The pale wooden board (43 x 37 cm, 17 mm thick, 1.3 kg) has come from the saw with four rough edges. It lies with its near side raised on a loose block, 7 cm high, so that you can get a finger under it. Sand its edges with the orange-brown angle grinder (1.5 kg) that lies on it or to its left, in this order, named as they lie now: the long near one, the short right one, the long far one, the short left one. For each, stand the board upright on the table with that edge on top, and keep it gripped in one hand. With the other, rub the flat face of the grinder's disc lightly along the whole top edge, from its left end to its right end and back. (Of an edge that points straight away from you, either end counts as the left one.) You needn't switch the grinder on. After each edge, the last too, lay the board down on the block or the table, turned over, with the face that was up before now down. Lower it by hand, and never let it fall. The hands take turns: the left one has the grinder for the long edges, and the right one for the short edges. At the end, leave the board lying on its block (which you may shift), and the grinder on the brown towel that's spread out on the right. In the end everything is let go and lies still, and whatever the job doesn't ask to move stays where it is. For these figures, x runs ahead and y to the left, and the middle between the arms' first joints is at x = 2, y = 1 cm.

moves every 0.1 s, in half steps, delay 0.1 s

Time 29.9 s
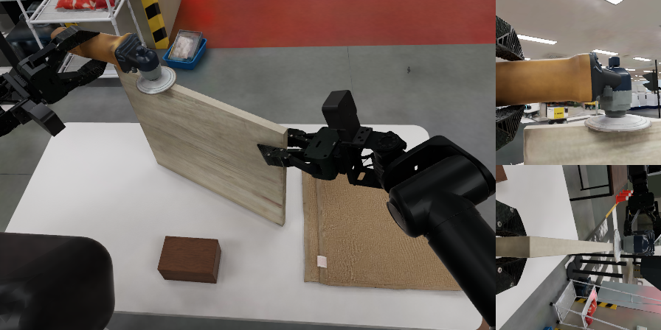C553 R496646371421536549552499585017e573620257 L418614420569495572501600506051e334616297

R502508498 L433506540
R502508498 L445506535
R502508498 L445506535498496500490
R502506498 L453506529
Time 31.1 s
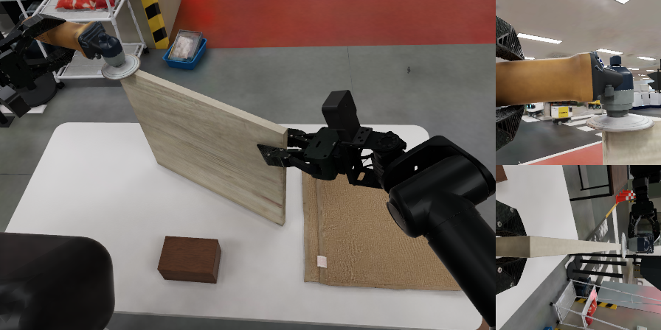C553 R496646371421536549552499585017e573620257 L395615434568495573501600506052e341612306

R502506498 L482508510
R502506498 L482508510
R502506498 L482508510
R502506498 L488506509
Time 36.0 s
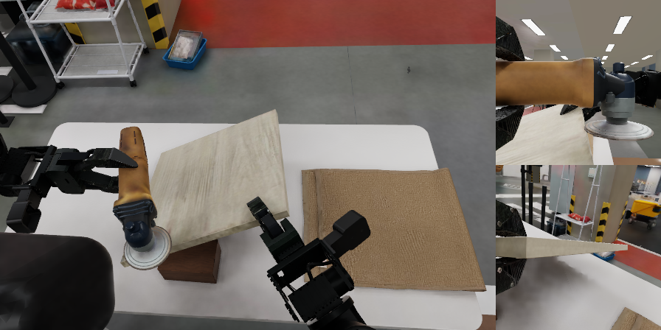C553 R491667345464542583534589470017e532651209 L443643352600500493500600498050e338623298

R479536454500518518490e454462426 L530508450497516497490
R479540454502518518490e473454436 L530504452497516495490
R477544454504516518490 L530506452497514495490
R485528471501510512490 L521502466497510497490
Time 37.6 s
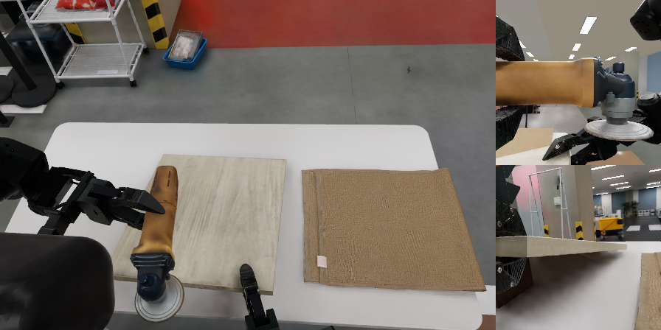C553 R484696325474523594499597476017e523640191 L455652332596499472499600496050e345630301

R502512500504500501490e521506512 L510492481497506497490
R502512500504500501490 L510492481497504497490
R502508502 L509490484
R502506502 L505490487
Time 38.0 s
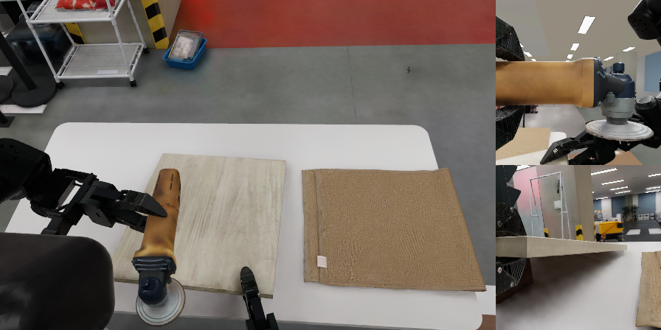C553 R484698325473521594498598478017e524641192 L456652331596499471499600496050e345629301

R502504502 L504492489
R502504500 L504492489
R502504500 L504492489
R502504502 L504494491
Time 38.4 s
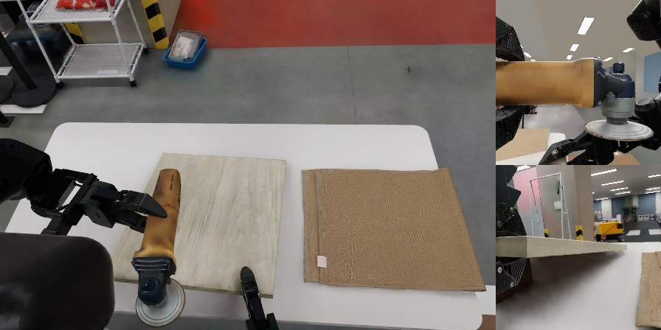C553 R484698325473520594498598478017e524641193 L456652330595499470500600496050e345629301

R502504502 L505496493
R502504500 L503498495
R502504500
R502504502
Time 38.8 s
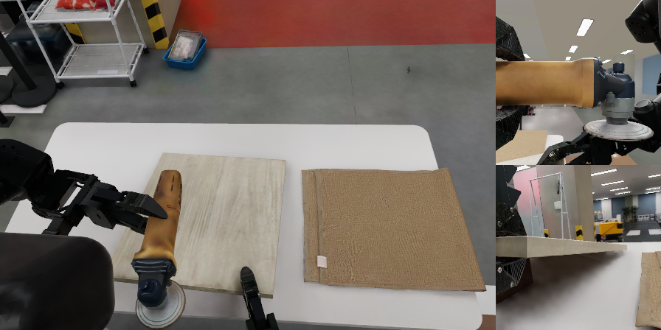C553 R484698325473520594498598478017e524641193 L457651329595498469501600495050e345629301

R502504502
R502504500498502500534
R502504500498502500534
R502504502498500500528
R505498503500500502511
R505496505
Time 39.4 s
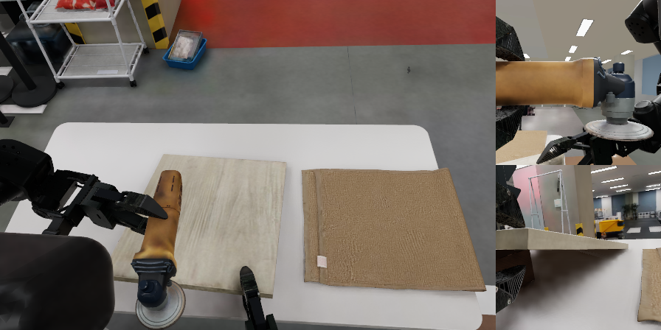C553 R484699324473522594498597477048e524641193 L457651329595498469501600495050e345629301

R503496503
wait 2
R531500503
R562500502
R557502499
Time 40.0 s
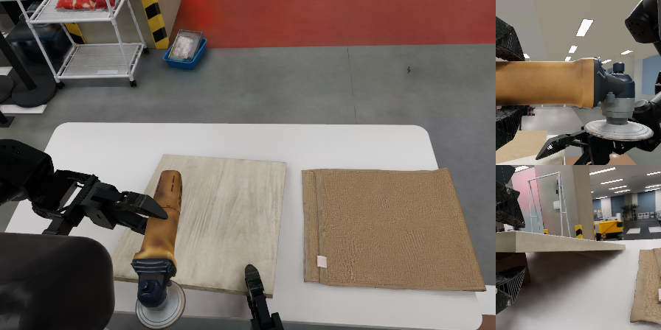C553 R488699325473521594496597478049e527640193 L457651329595498469501600495050e345629301

R555504498501500494500
R563502498503500493500
R574500499502500491500
R547502497501498494500
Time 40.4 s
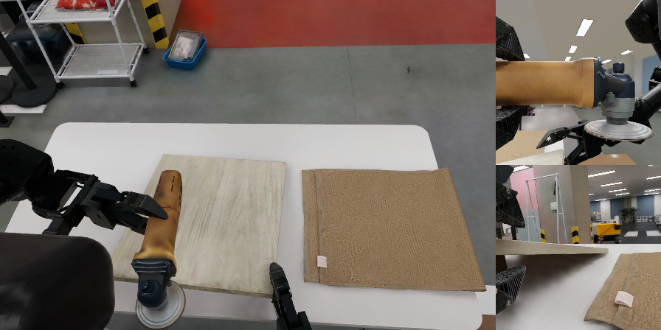C553 R501698326474520595500598479049e533638194 L457651329595498469501600495050e345629301

R520492499506498482500
R509484502509496469500
R501474504513496466500
R495474503513496468500
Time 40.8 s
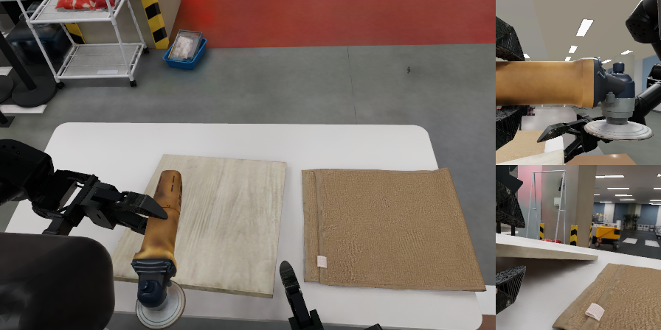C553 R506696326475519595518597485049e536636194 L457651329595498469501600495050e345629301

R490476502513496468500
R488476503513496466500
R488476503513496468500e479502490
R488476501513496468500e479502490
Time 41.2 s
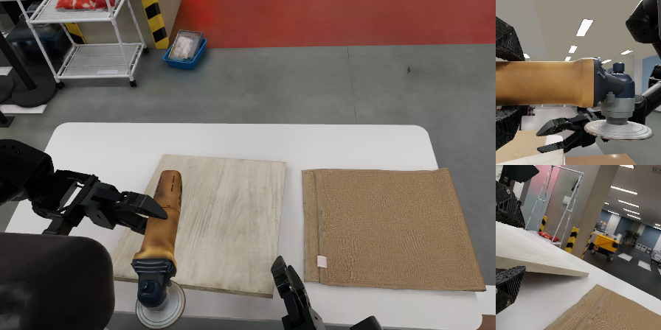C553 R505691327477516596540591494049e535636193 L457651329595498469501600495050e345629301

R494476501513498468535
R490476502513496468536
R488476503513496466527
R491476504513498466510
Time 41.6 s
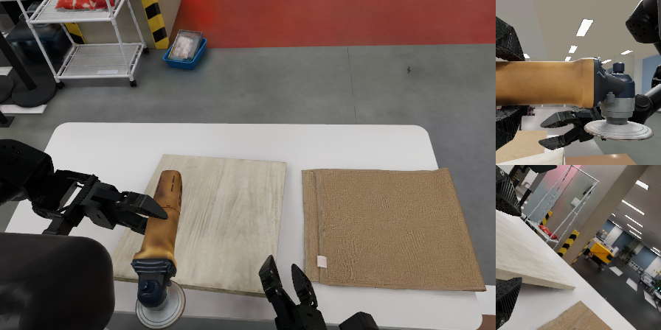C553 R503685328477511597565576506079e532636191 L457651329595498469501600495050e345629301

R491474504513496468500
R491474504513496468500
R491474504513496468500
R491476504513496468500
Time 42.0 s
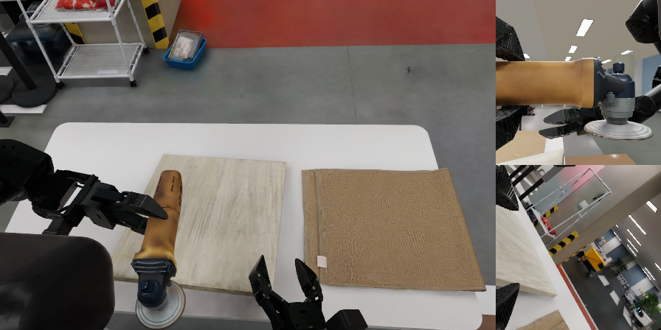C553 R502680329477508597582556515085e531636191 L457651329595498469501600495050e345629301

R489476505515496468500
R489474507515494468500
R489480505515494468500
R489478507518494469500
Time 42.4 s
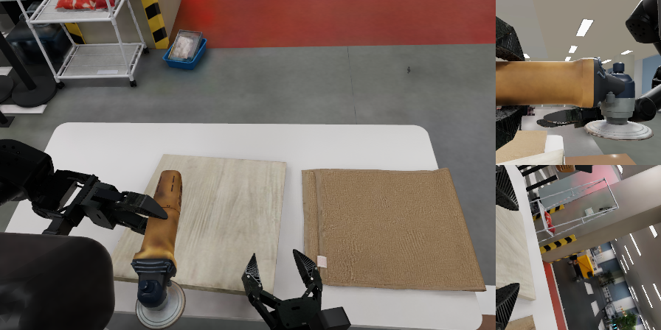C553 R499675330474503597592532523085e531637192 L457651329595498469501600495050e345629301

R489482507520492471500
R489480507520492469500
R489484505520492469500
R487482505520490471500
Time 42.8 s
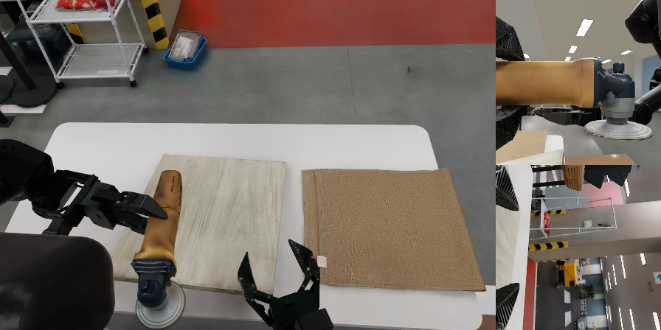C553 R496670331468495595595505532085e531640194 L457651329595498469501600495050e345629301

R485486506520488473500
R483482506523488474500
R483486506523486474500
R481486506523486474500
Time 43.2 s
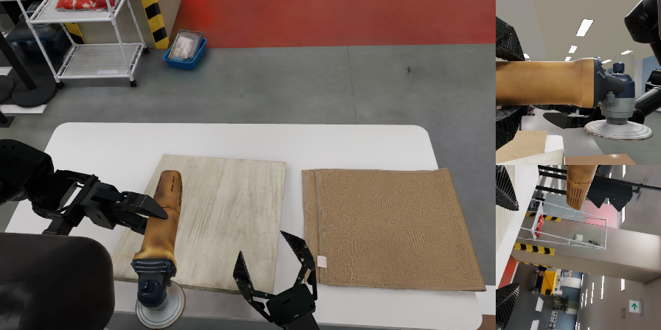C553 R492666332458487590590480539085e533643199 L457651329595498469501600495050e345629301

R481488508523486474500e505522532
R481488506523484476500
R483488508525484476500
R479488509525484476500
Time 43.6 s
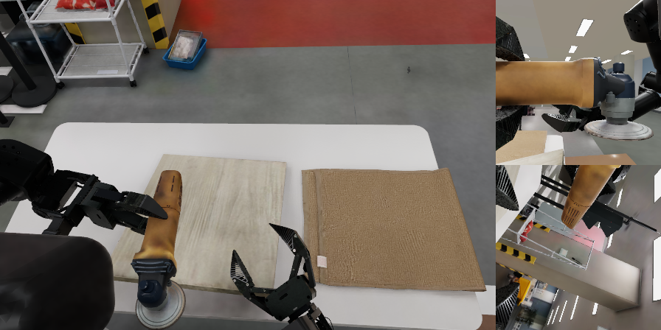C553 R487663333445481581579457543085e535647206 L457651329595498469501600495050e345629301

R479488509524484478500
R479488507524482478500
R479490507523482476500
R479490509525482476500
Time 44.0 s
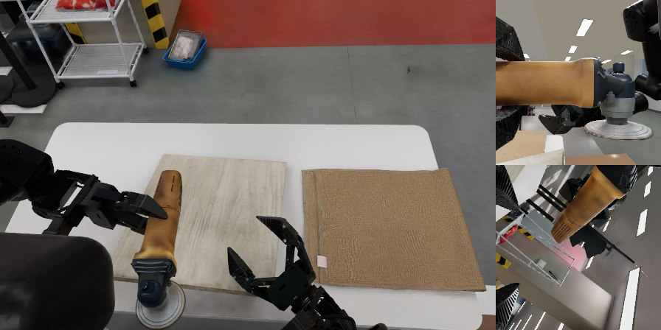C553 R482660333432477570565437543085e539651215 L457651329595498469501600495050e345629301

R479488509526482478500
R479488509524482478500
R477488505524482478500
R477486505526482478500
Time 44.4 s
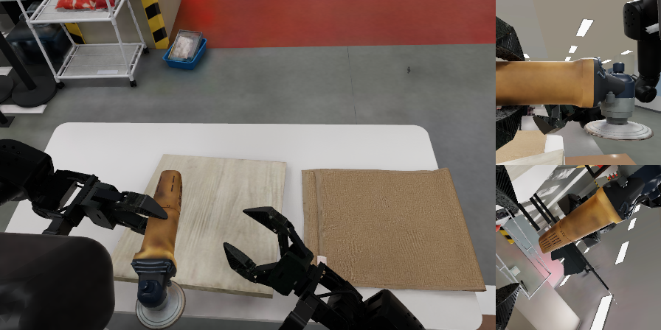C553 R477657334420478555547420537085e542653226 L457651329595498469501600495050e345629301

R477488507525482476500
R478488509523482476500
R477486507524482478500
R477486505526482478500
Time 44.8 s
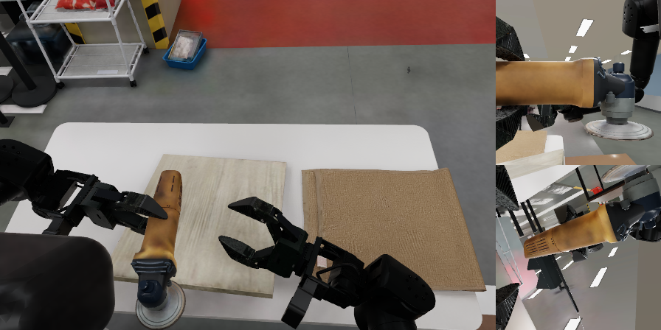C553 R472655335410484540528408526085e545654238 L457651329595498469501600495050e345629301

R479488507524484480500
R483490506519486483500
R485492506513490487500
R492496502508494492500
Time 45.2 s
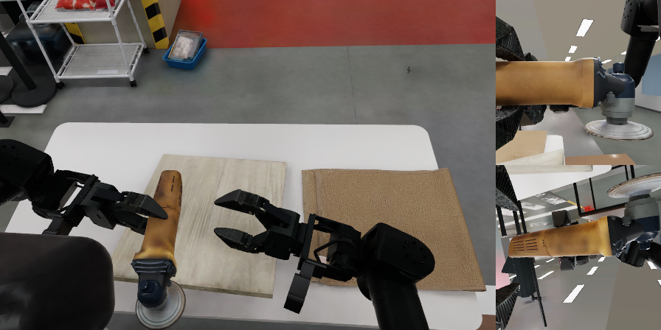C553 R468652336404492528513402513085e547653248 L457651329595498469501600495050e345629301

R492496500508494492500e515488519
R488496501510492490500e518484527
R486492501513490487500
R486494501512490489500
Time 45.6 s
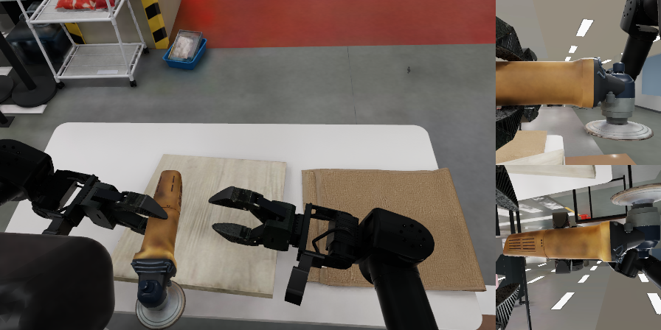C553 R466652337403497523505400507085e549651252 L457651329595498469501600495050e345629301

R492496500507494494500
hold
hold
hold
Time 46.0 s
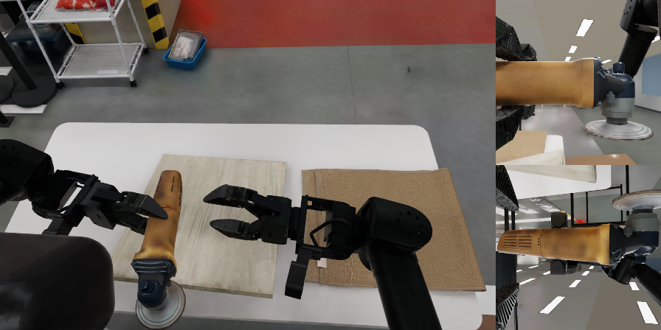C553 R465651337402499520501400502085e549651256 L457651329595498469501600495050e345629301

hold
R476502503
R452502505
R437498504
R442496505502498502500
R452494505
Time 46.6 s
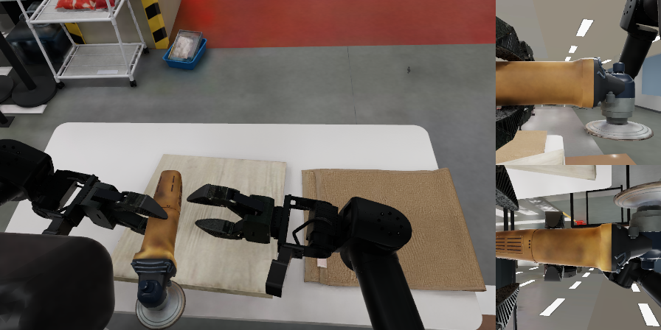C553 R456652338402500520501400503085e546653257 L457651329595498469501600495050e345629301

R474494504e496502509
R478496503e497500507
R476500503
R474498502
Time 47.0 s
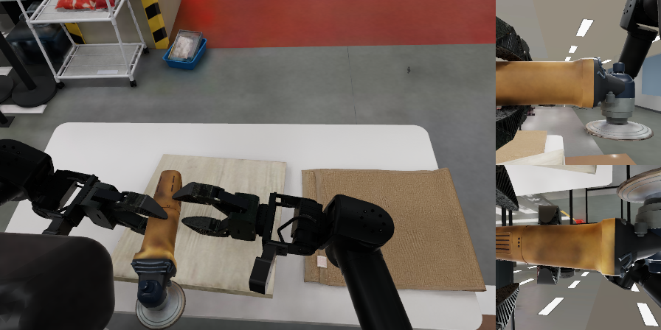C553 R450651339402499519501400502085e543654259 L457651329595498469501600495050e345629301

R478496503
R482496502
R484496502
R484498504
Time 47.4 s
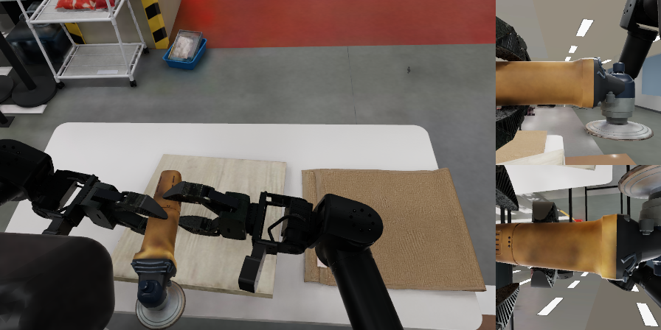C553 R446651340402499519501400502085e541655260 L457651329595498469501600495050e345629301

R484498504
R488498503
R494498501500500502460
R498498500500500502460
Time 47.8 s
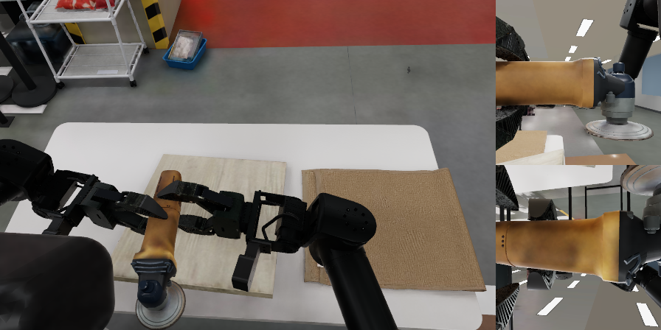C553 R444651340402499519501400502082e539656260 L457651329595498469501600495050e345629301

R500498500500500500460
R500498500500500500460
R498494500498500502460
R500494500500500502460
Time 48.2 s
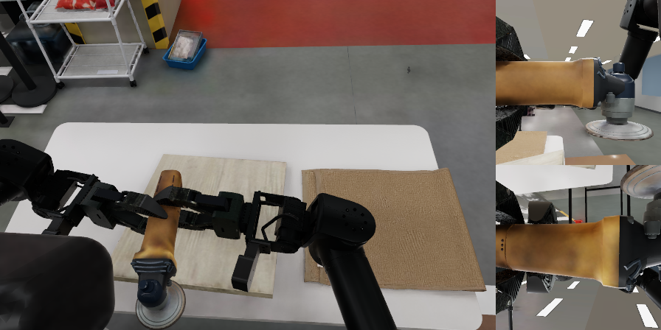C553 R443652340402500519501400502049e539656260 L457651329595497469501600495050e345629301

R500494500500500502460
R500496500
R500496500
R500496500
R500496500
R500496500
R500496500
R500496500
hold
L500502500500500500533
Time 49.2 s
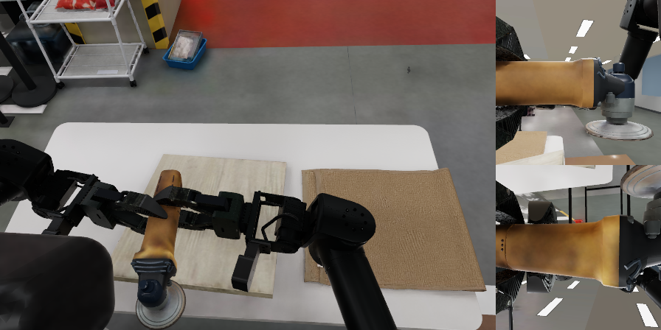C553 R443652340402500519501400502049e539656260 L457651329595497469501600495050e345629301

L500502500500500500533
L498504500500500502529
L496516501501500506514
R500494500 L496516501
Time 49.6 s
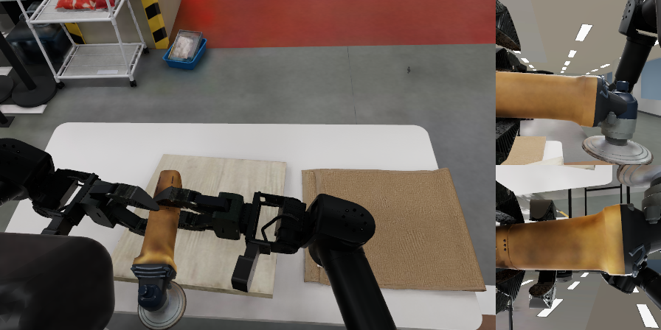C553 R443652340402500519500400502049e539656260 L457649329595495469503600495080e345629301

R500492500 L498514500
R500492500 L498508500
R500494500 L498504500
R500496500
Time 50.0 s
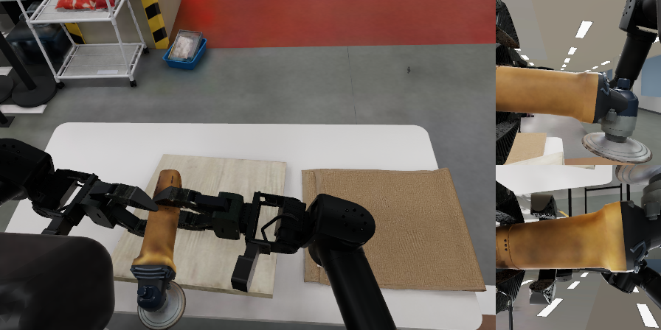C553 R443652340402500519501400502049e539656260 L457650329595497469502600495083e345629301

L471504509
L442504517
L455500521
L457502518500494500500
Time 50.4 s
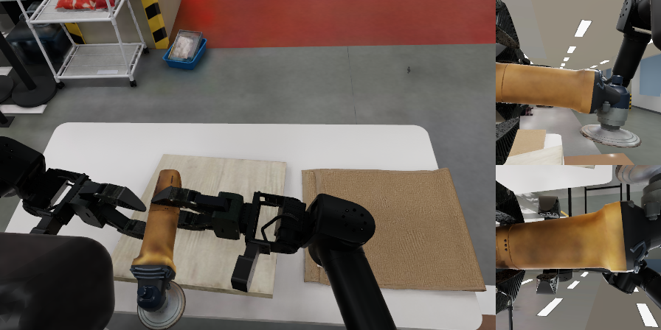C553 R443652340402500519501400502049e539656260 L450652330595498469501600495083e344628301

L442508513498494500500
L432514516498492500500
R506486509500508500490 L437518510496490501500e466478479
R513472520500514500490 L435526505495486503500e463474472
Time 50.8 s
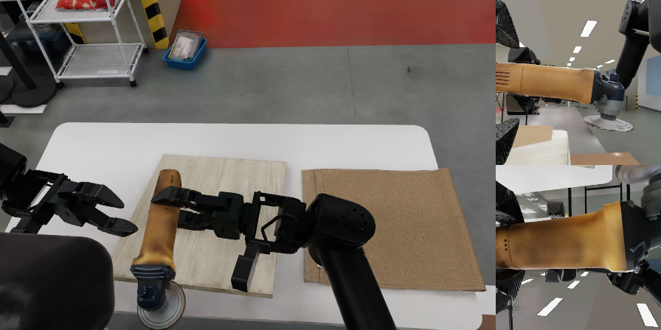C553 R443651340402499520501400502049e539656259 L438653333596497473501600494083e339625297

R515468519502516500490 L438532500495488505500
R515466521502520498490 L441534495495486503500
R518462525502522498490 L443538495495482503500
R518454525502522500490 L442538491493482504500
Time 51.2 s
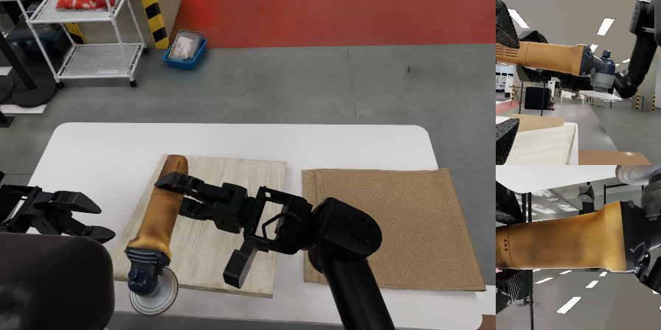C553 R447644346406500533501400501049e539657254 L425660334599500484499600490083e332621291

R518456525502522498490 L444538490493482504473
R518456525502524498490 L444540490493480504473
R516456525504524499490 L446540488493482504478
R516458525503522497490 L448546487493482504491
